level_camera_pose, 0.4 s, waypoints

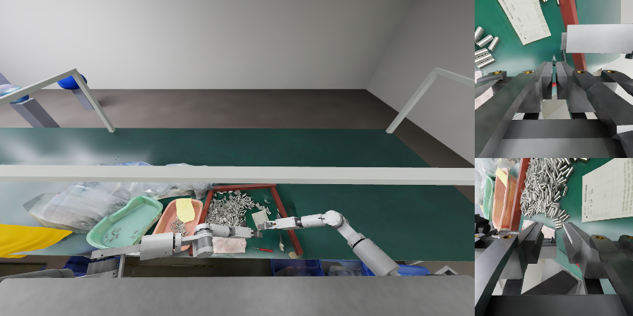R 128 852 353, -71 68 18, 71 68 19, 26. L 104 873 321, 70 68 19, 71 -68 -18, 5. Base. Camera 966, 0 70 72, 100 1 0
R532713338429568518571568519026 L526718330570568519571432482005 B500500500

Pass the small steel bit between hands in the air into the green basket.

R534710339429568519570568519027 L493717346559574531579438498003 B500500499
